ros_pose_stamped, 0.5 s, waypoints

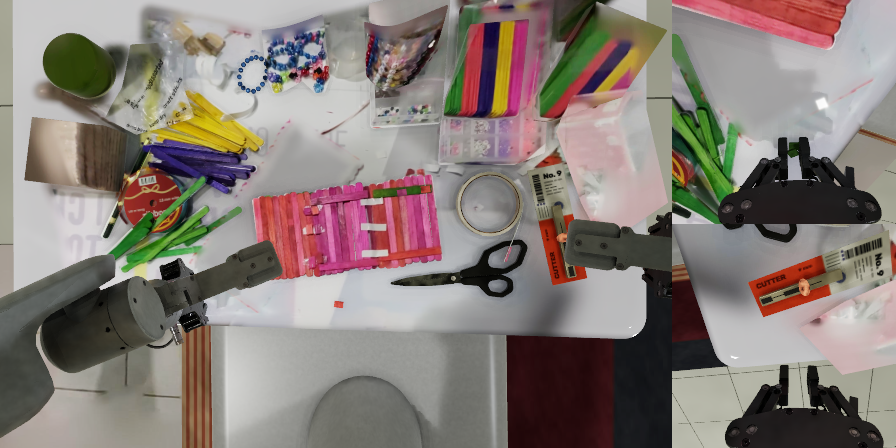R 267 -330 95, 0 0 -100, 99 -13 0, 17. L 214 214 13, -1 -1 -100, -93 -38 1, 10. Camera 304 -2 706, 0 4 -100, 0 -100 -4
right_pose: {position: {x: 0.2670, y: -0.3301, z: 0.0953}, orientation: {x: 0.753, y: 0.658, z: -0.001, w: 0.001}}
right_gripper: {position: 0.0171}
left_pose: {position: {x: 0.2140, y: 0.2138, z: 0.0134}, orientation: {x: 0.829, y: -0.559, z: -0.003, w: 0.005}}
left_gripper: {position: 0.0101}

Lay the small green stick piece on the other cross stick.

right_pose: {position: {x: 0.2669, y: -0.3303, z: 0.0953}, orientation: {x: 0.753, y: 0.658, z: -0.002, w: 0.001}}
right_gripper: {position: 0.0158}
left_pose: {position: {x: 0.2279, y: 0.1307, z: 0.0447}, orientation: {x: 0.803, y: -0.593, z: 0.047, w: 0.029}}
left_gripper: {position: 0.0076}
